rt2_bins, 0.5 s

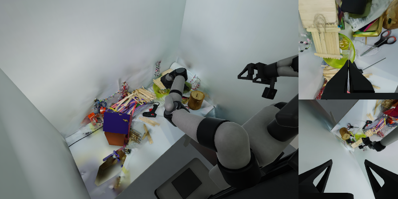R 200 -244 438, 57 2 -82, 46 82 34, 89. L 555 -106 145, 21 -13 -97, -98 -4 -20, 1. Camera 23 432 955, 50 -37 -78, -58 -82 1

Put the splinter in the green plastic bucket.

0 128 128 128 128 128 128 2 129 128 128 130 128 129 255
